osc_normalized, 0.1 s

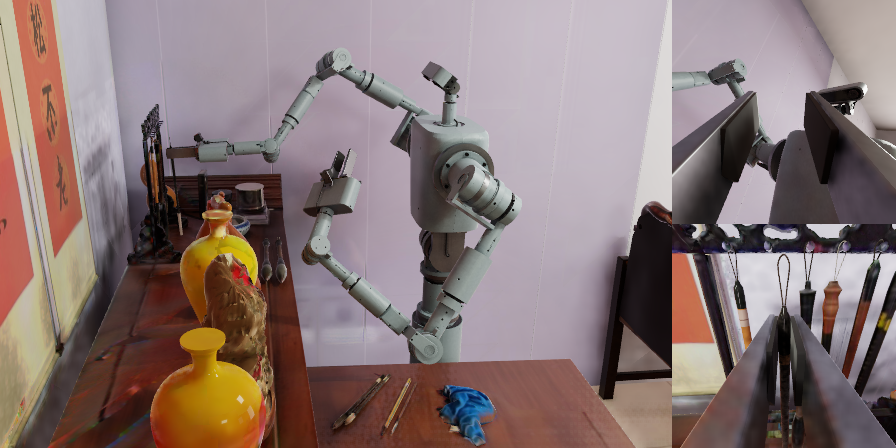R 818 -184 570, 100 0 -4, 0 -100 -2, 8. L 309 101 617, -36 -65 67, -67 68 30, 36. Camera 521 1836 1059, -10 -93 -34, -99 11 0

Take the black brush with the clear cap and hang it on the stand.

[0.003, 0.003, -0.010, -0.006, 0.002, 0.002, 1.00, 0.000, 0.000, 0.000, 0.000, 0.000, 0.000, 0.17]
